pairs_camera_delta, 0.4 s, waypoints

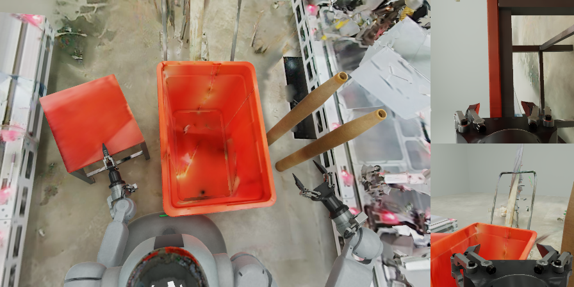R 316 87 926, -53 -78 33, 84 -45 29, 96. L -500 19 1184, -38 -90 21, -17 29 94, 73. Camera 1533, 17 -29 -94

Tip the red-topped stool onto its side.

R: position x=+0 y=+0 z=+0 rotation rx=+0.1 ry=+0.0 rz=+0.0 grip=+1 | L: position x=-2 y=-2 z=+1 rotation rx=+0.1 ry=-0.2 rz=-0.5 grip=-53
